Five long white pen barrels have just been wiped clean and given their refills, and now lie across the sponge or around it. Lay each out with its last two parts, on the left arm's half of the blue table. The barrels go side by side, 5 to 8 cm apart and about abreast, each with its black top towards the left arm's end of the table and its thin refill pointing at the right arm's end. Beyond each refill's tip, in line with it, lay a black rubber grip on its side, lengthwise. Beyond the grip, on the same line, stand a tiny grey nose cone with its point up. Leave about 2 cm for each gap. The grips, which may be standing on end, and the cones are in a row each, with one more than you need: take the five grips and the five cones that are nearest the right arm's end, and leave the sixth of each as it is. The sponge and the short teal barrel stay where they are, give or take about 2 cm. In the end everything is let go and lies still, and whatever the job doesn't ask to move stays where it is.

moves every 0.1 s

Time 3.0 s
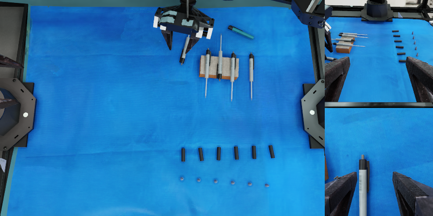C576 R512681335487585449403499523040 L434618291600507498498494400064

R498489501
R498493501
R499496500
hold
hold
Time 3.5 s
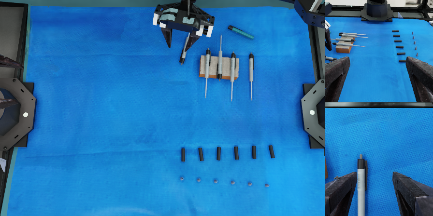C576 R511679335485585450403497523040 L434618291600507498498494400064

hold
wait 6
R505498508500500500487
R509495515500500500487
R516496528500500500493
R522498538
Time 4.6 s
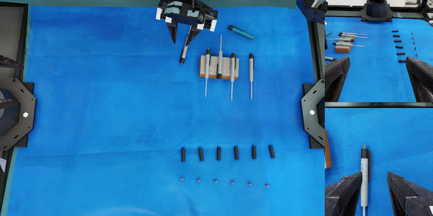C576 R513678338485585449403496522028 L434618291600507498498494400064

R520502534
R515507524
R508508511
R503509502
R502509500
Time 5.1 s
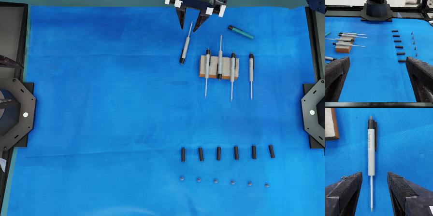C576 R519676348483585451403494523028 L434618291600507498498494400064

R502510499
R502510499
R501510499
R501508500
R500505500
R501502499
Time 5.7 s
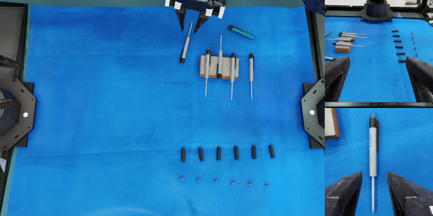C576 R519679348485585450403496523028 L434618291600507498498494400064

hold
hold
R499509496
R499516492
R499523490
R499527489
